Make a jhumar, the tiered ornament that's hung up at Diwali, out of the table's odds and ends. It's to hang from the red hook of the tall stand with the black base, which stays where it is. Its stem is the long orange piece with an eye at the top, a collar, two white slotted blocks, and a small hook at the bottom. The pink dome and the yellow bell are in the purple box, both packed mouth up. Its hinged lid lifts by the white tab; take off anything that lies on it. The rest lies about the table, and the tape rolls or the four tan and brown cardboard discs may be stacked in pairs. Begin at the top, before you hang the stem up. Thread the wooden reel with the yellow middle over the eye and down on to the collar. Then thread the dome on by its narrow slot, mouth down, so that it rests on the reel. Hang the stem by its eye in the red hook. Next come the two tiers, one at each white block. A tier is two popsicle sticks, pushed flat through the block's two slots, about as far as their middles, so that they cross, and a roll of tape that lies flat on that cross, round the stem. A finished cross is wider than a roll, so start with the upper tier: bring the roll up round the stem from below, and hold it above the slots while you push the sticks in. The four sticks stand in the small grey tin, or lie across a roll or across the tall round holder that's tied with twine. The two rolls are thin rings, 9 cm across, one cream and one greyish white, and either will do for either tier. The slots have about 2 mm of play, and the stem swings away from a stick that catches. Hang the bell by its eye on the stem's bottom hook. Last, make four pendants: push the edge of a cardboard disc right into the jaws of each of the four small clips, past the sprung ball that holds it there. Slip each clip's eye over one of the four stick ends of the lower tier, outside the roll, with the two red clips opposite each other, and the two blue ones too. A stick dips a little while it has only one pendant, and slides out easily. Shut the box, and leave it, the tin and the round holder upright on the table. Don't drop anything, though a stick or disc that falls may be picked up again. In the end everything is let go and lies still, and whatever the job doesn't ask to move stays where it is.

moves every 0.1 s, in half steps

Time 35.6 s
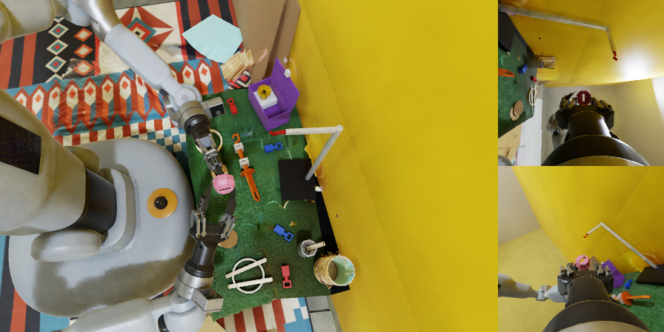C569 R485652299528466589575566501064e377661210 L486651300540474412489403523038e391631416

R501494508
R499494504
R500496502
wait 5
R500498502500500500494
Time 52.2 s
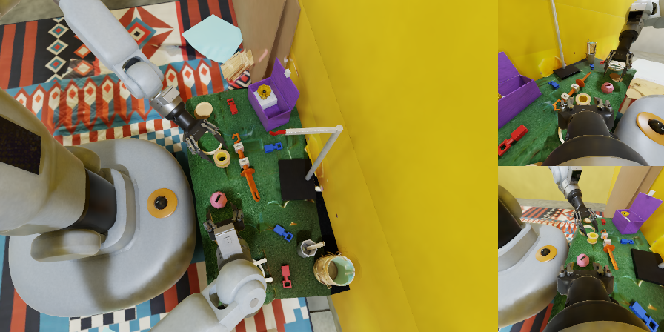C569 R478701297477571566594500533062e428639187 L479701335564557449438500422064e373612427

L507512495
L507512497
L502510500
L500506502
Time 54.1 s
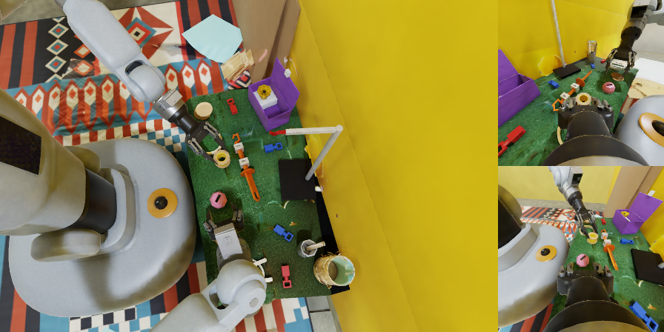C569 R478701297477571566594500533062e428639187 L480703335565558450439501421050e374614427

hold
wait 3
R504488503498498486494 L500486500
R507476507494496473494 L500474500
R510454514490492452490 L504450503
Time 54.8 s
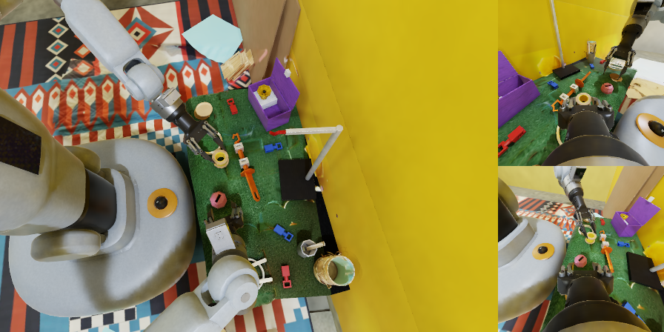C569 R480698298487576564593487535057e427637185 L479700334564558450438500421050e374612427

R512440522486490437493 L505434505
R501432529487488433495 L509412508501506496490
R499434528487486433500 L509402510500510498490
R498446526491480436500 L511392516501512496490
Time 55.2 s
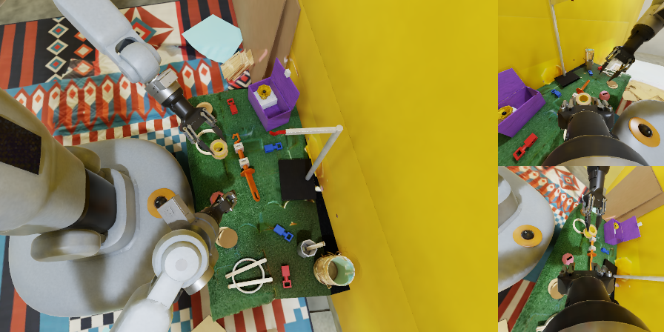C569 R484686302522580556573449545051e426633180 L479684336561559447435500424050e370603430

R499456528494474438500 L512390514499512496490
R502470525494472440500 L513390518500512498490
R498478524494470440500e478492484 L511390518501512496490
R496484524495466442500e475492482 L513388518501512494490
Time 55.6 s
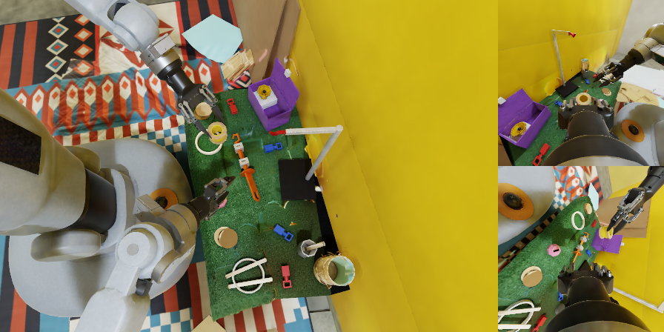C569 R488678308546565560531425558051e424630177 L480663339556558441428499431050e365593431

R496490522495466444500 L511392518501512496490e478476500
R501498516492462448500 L513390518501512496490
R501506518492456452500 L513392520500512498490
R512508512492456452500 L514392523501510496490
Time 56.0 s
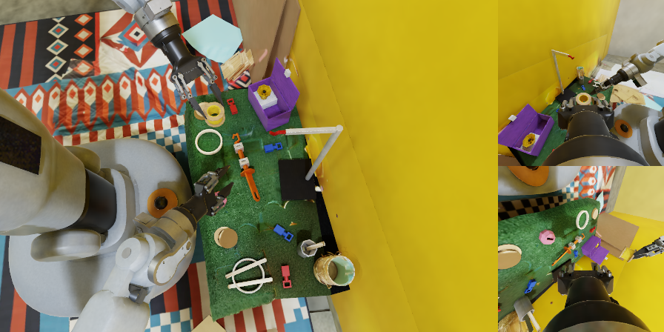C569 R488674314549548573480424562051e422626174 L480642341550558435421499439050e363589431

R514510511492456452500 L516390525501510496490
R516512511490454454500 L513412518501508496490
R516514513487452455500 L516430515501506496490
R520516512483450459500 L505464507
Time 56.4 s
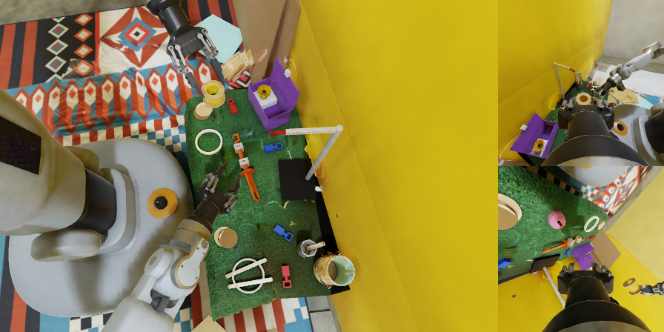C569 R489676318534539586435443551051e426624174 L482627344546558433418500443050e364589431

R520520513480448462500 L509482506
R524518516478448464500e553506533 L504496503
R526518516477448466500e560506540 L502496500
R525520518475448467500 L502496500
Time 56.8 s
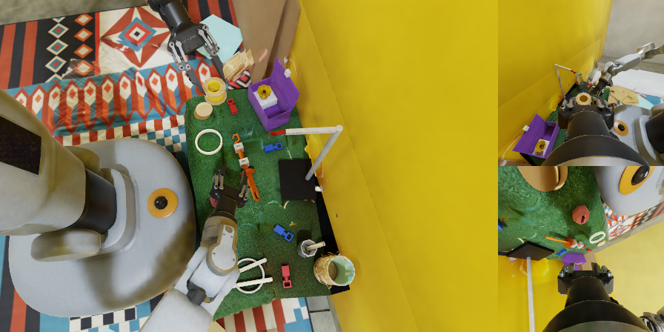C569 R491680321509547588408471525051e438624181 L482627345546558433418500443050e364589431

R528528517471448469500 L502496500
R523538520464450474500
R525546518460452475500
R523548520458450475500
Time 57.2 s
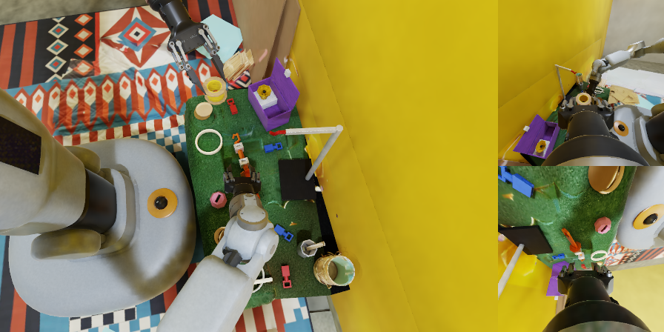C569 R494690325489569571401492492051e455620195 L482626345546558433418500443050e364589431

R523550518455452476500
R520538515465464482500
R516528511474472486500
R510520500485486493500e532460538
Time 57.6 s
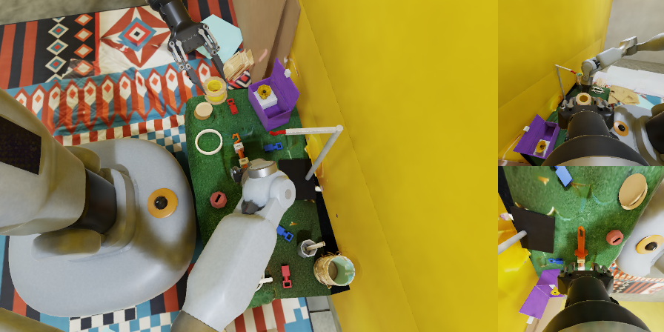C569 R496697328483584551405499469051e469613211 L482626345546558433418500443050e364589431

R506506499494498497500e516472513
R510504491
R503502494
R503502494
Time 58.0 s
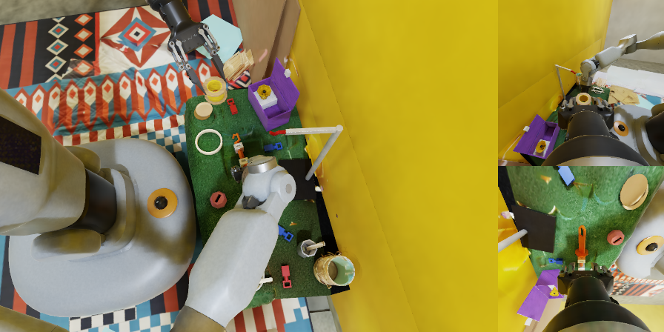C569 R496697328483585550405500468051e471610213 L482626345546558433418500443050e364589431

R503502494
R503502496
hold
hold
R501516508
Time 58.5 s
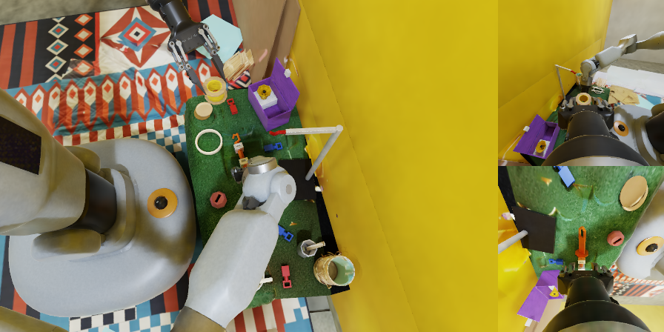C569 R497698328484586549405500469051e471610213 L482626345546558433418500443050e364589431

R500528514
R495532517
R495528515e511492520
R496522512e511486518
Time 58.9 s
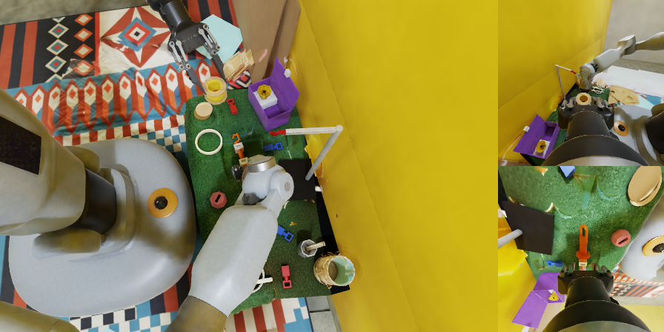C569 R496703331484585550405500469051e472611216 L482626345546558433418500443050e364589431

R499516506
R499512508
R496512510
R494514509
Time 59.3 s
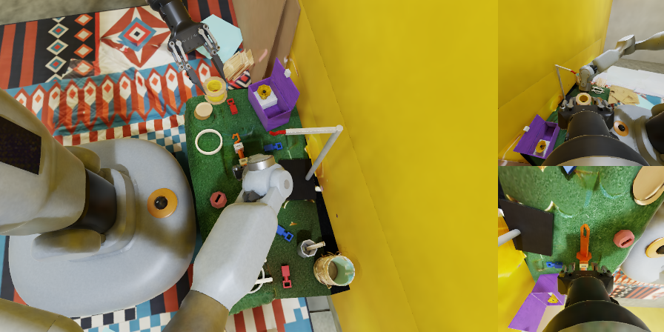C569 R497705332484586549405500469051e472611218 L482626345546558433418500443050e364589431

R494514509e506496511
R495510507e506492511
R498504502
hold
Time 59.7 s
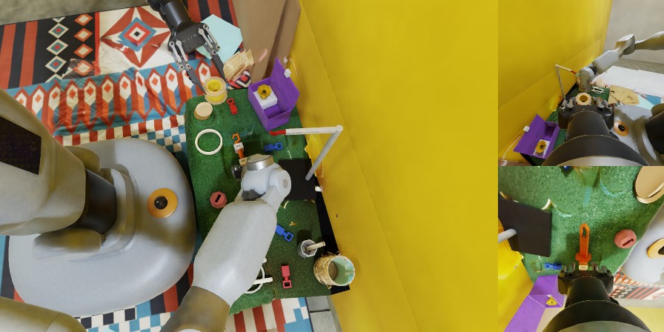C569 R496707333484586549405500469051e473610219 L482626345546558433418500443050e364589431

hold
hold
hold
R500500502502500502465
R500500502502500502465
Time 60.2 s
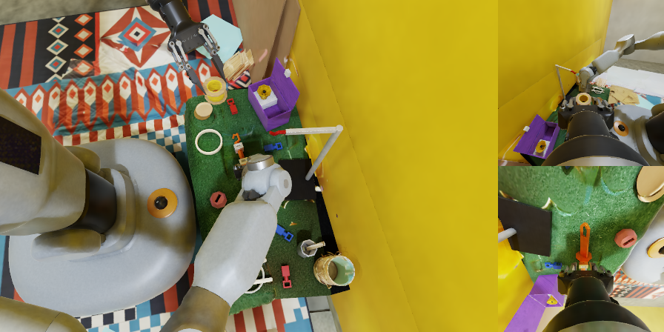C569 R496707333484585550405500469034e473610219 L482626345546558433418500443050e364589431

R500500500500500500476
R498500502500500500489
R498500502500500500488
R500500500500500500488
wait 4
R500486500 L507500483494500499490
R500474500 L516500466490500498490
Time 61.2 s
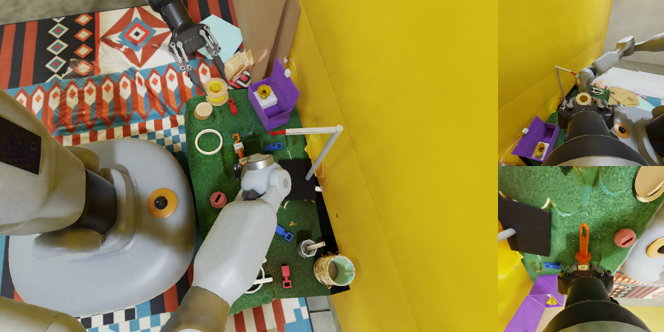C569 R495706333483586549405500469028e473610219 L484626343547556432418500443050e366591431

R502448500507504505490 L526504440484500499490
R505428497512510510490 L533506422478500498490
R506444489527522521490 L535508415474500498490
R502464486539532533490 L536510417476500500490
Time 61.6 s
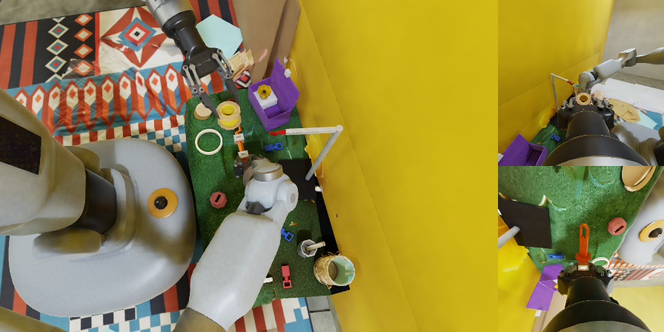C569 R495694333480575563403492478028e469610211 L491626327548543424418493443050e376600431

R502488474538540539490 L525522433482502501490
R502490474538542541490 L519530448486502500490
R502486478523544544490 L511534473494500501490
R502490476506544550490 L502530488
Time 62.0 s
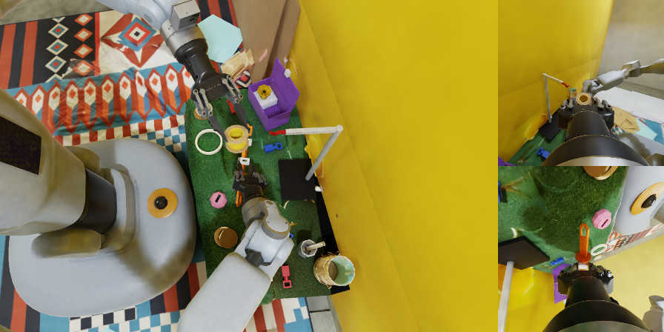C569 R495692329483554582407462505028e459620198 L494630318548537420417488445050e383608428

R501480484500542551490 L500518498
R499482484493540552490 L498508500
R499484484489540551490 L500504500
R498480486490540549490
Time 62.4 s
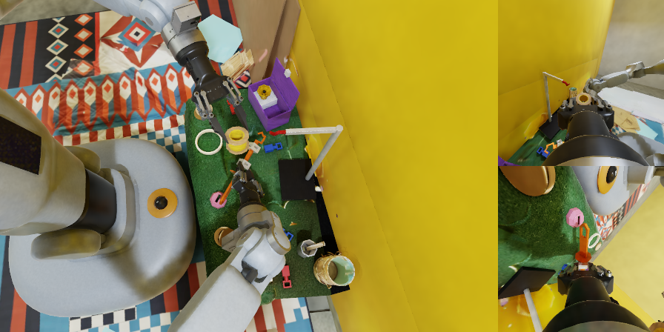C569 R495689325488553584435432534028e453622193 L495632318548537420417488445050e383608428

R498480486487538551490e493482479 Le501484504
R499482484484536550490e507470485 Le501484504
R501484482478534549490
R498482486478534549490
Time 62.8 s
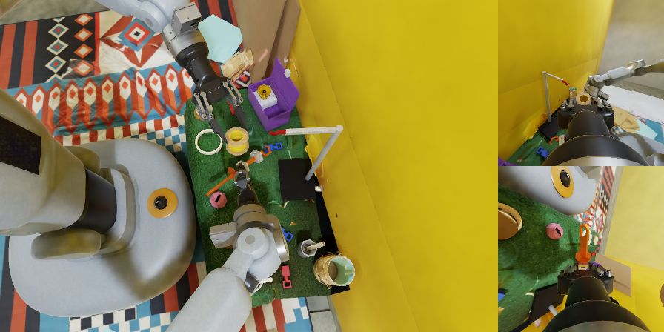C569 R494687322489560579478421557028e453618191 L494632318547537420417488445050e383607429

R500480486480534547490
R505480485480534547490e524458500
R505484483482538548490e517460495
R507484483483544544490
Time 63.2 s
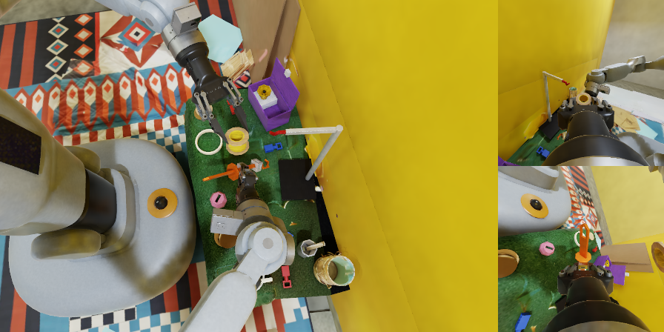C569 R494684319487566574525430567028e456613190 L494632318547537420417488445050e383606429

R503486482487548542490
R498484486489548541490
R499486484489548541490 Le501486504
R498482488491548541490 Le501486504
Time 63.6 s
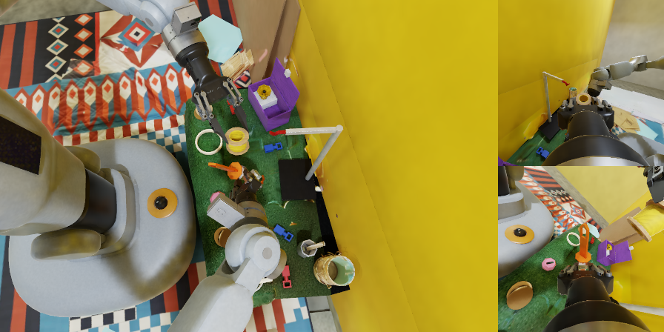C569 R494681316492569571568451555028e453611186 L494632318548537420417488445050e383605429

R498484488494552537490e473512479
R498484486496556534490e466518474
R496484489500560524490
R498484489501564516490
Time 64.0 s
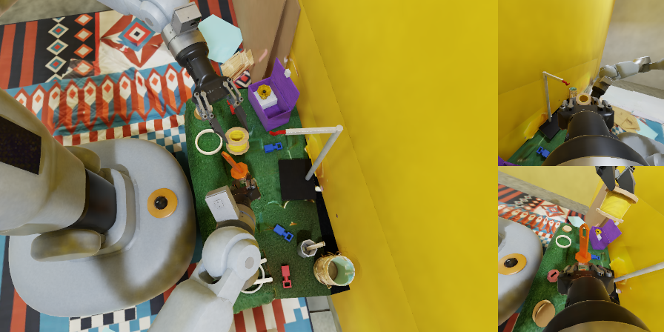C569 R496679313509571570594470518028e447613182 L494632318548537420417488445050e383605429

R489484490504562515490
R488486490502562514490
R489486490502564514490
R489484494504562513490
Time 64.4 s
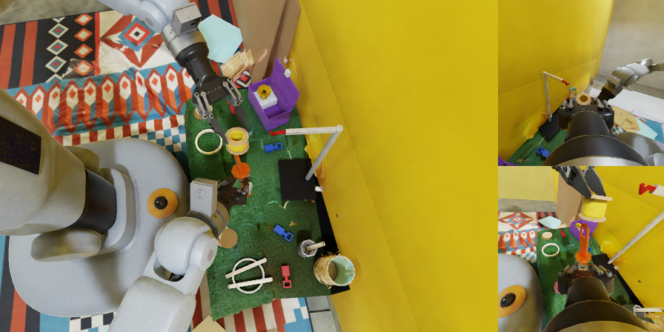C569 R496676312532571562594482472028e443615179 L494632318547537420417488445050e383604429

R494490485499552508490
R495492483497542508490e536470516
R490494498497516504490e522484512
R499492504
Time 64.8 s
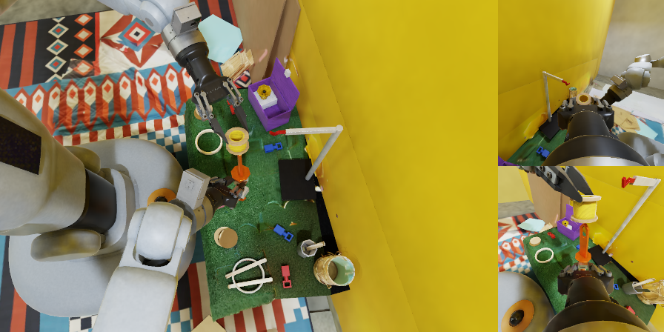C569 R495675310542574552586486451028e449609181 L494632318548537420417488445050e383604429

R504496501
hold
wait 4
L502508498
L507516497502500500490
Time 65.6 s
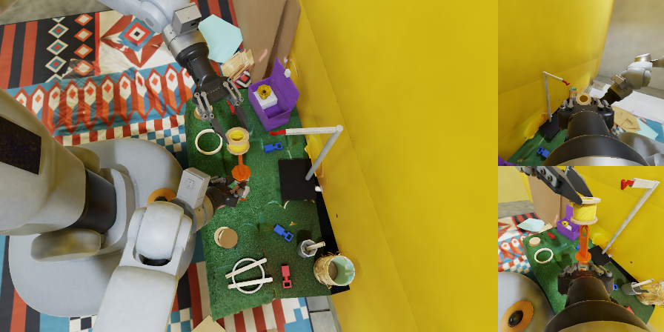C569 R495675310542574552586485451028e449609181 L495633318548537420417488445050e384605429

L505526495
L502532490
L500546488
L499556484
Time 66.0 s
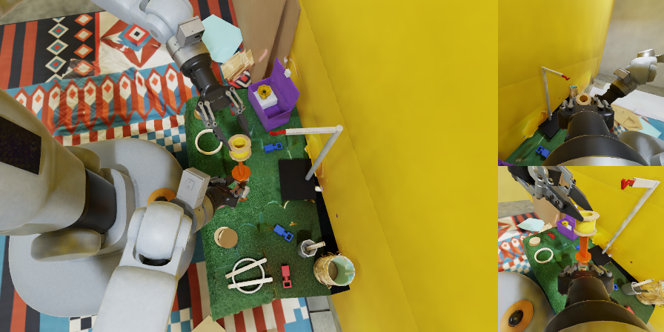C569 R495675310542574552586485451028e449609181 L496640316548538421417489445050e385607428

L499560484
L498552486
L500536490
L499530492
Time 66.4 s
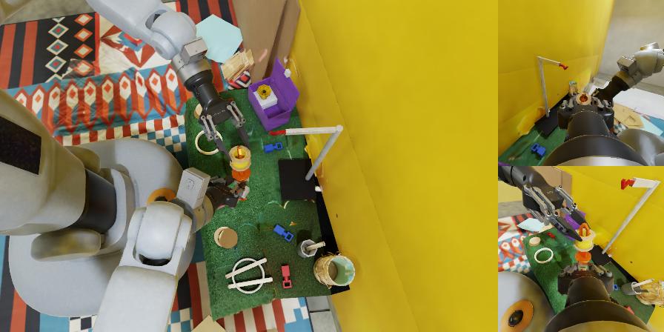C569 R495675310542574552586485451028e449609181 L496649314548538421417489445050e386611427

L499528492
L499528492
L499522494
L501514496
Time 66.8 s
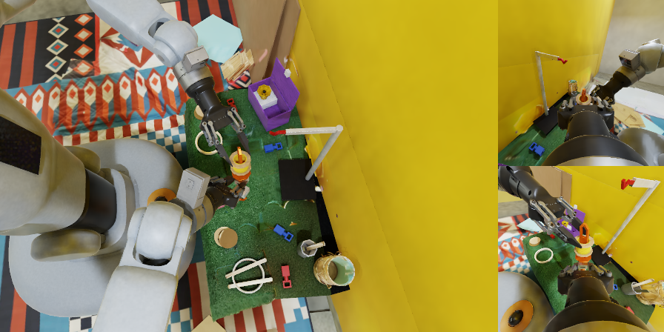C569 R495675310542574552586485451028e449609181 L496653313548538421417488445050e387612426

L501512496
L501514496
L499516496
L499516496
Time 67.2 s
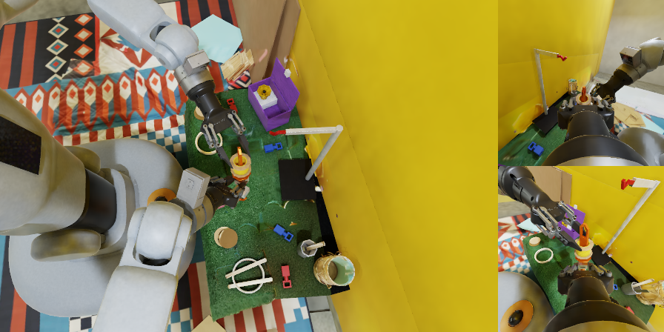C569 R495675310542574552586485451028e449609181 L496655312548538421417488445050e387613426

L499514496e499516494
L501508496e499514496
hold
hold
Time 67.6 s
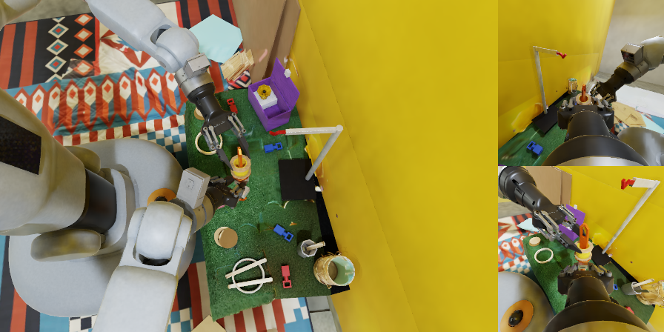C569 R495675310542574552586485451028e449609181 L496656312548538421417488445050e387615425

hold
hold
L500500500500500500516
L500500500500500500516
L500500500500500500513
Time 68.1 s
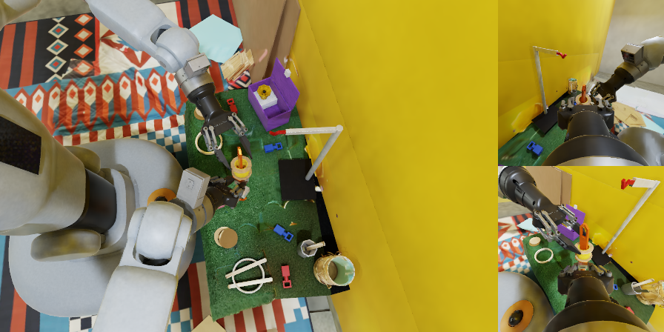C569 R495675310542574552586485451028e449609181 L496656312548538421417488445061e387615425

L500500500500500500506
hold
hold
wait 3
L492496509
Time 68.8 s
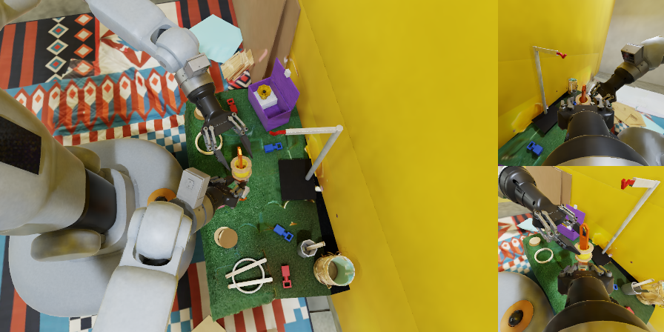C569 R495675310542574552586485451028e449609181 L496656312548538421417488445063e387614426

L487492520
L478486537
L470482546502500500500
L464526531508506499500
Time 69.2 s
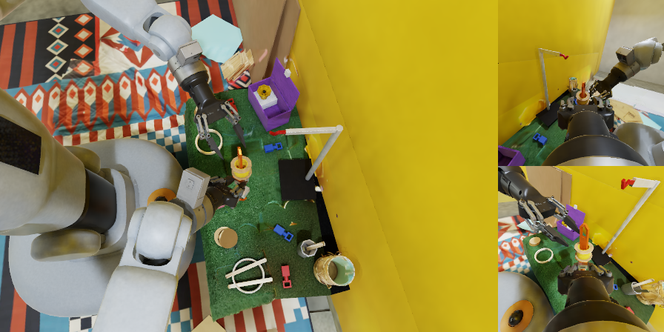C569 R495675310542574552586485451028e449609181 L491655319547539421417490445063e381610428

L461568506512514500500
L457596493514516502500
L463598490514514500500
L464600486514514502500e505540485
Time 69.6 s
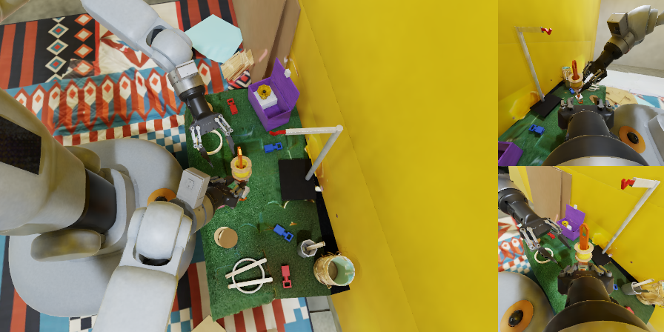C569 R495675310542574552586485451028e449609181 L483673318538548421411496454063e382613427

L462598486514516502500e505546483
L466596486514514500500
L467596488514514500500
L469578489510512502500
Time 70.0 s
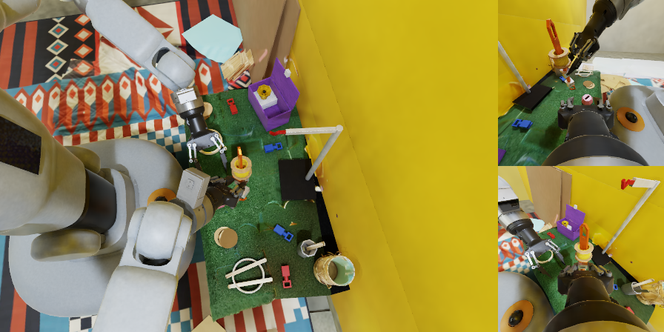C569 R495675310542574552586485451028e449609181 L476692315530556423407500464063e384620424

L477558492508508501500
L488530496
L494510497
hold
